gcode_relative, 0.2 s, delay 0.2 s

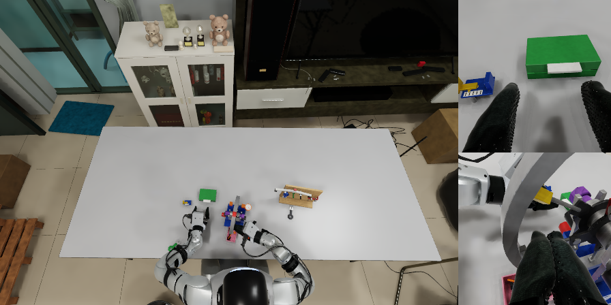R 244 12 119, 43 86 -29, 89 -45 0, 0. L 351 170 43, 95 -8 -29, -10 -99 -4, 48. Camera 28 42 1169, 49 -1 -87, -1 -100 0

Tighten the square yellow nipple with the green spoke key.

T1 G91 G1 X-4.4 Y-9.7 Z1.9
T2 G91 G1 X-20.5 Y15.9 Z7.3 A1.3 B3.4 C-4.1 S48.1
